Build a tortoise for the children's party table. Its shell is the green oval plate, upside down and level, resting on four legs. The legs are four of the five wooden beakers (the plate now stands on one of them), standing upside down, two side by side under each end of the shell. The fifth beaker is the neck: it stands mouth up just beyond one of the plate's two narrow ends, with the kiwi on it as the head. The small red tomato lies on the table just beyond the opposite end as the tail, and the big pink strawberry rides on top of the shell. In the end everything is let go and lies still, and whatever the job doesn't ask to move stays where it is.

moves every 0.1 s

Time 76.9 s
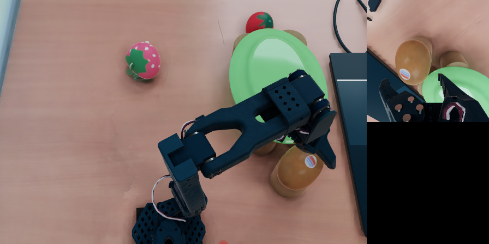C563 R540640312512599508419505559070

R485500547511483489500
R472509553512479491508
R463511553514478492508
R452511547515477495509
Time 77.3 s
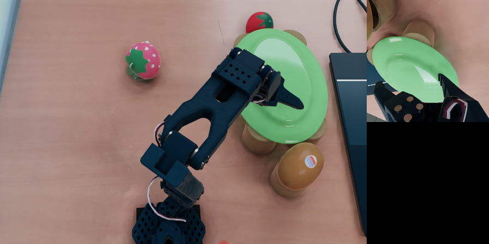C563 R527644334520593532406509533077

R445511542516477497505
R438509532518476500506
R433508523517476502500
R434506512515477505506
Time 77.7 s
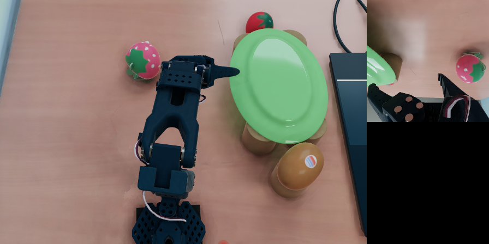C563 R501647348503580559400504499083

R436505503514478507500
R455503498510484506500
R474502495505490504500
R489499498503496502500
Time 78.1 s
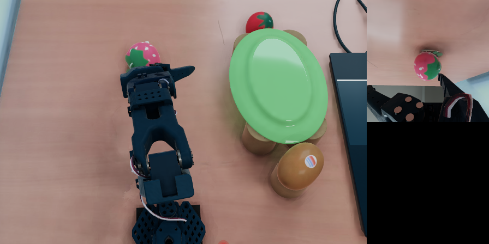C563 R484649348485572568402499479086

R497500499
hold
hold
hold
R499499504497500500500
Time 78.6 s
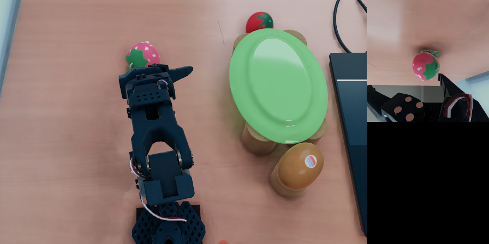C563 R484648348484571568402499478086

R497498506493500499500
R492500511486498497500
R488502516482497496500
R487505517481497495500
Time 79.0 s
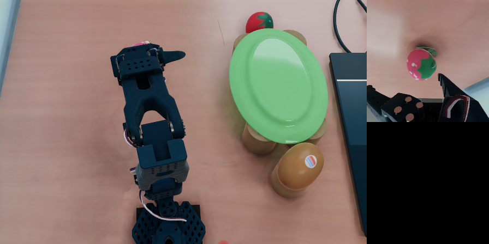C563 R480648353486584552403498476086

R488508514481496494500
R491514511485497496500
R494520509490498497500
R500522507494501498500
